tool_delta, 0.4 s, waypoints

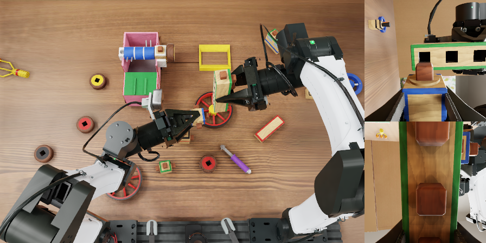R 81 631 279, -94 32 -11, 11 -2 -99, 31. L 26 699 245, 93 -4 38, -4 -100 -1, 31. Camera 905, -1 95 32, 100 1 0

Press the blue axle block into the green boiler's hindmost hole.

R499500500500500499469 L507501502501501500469
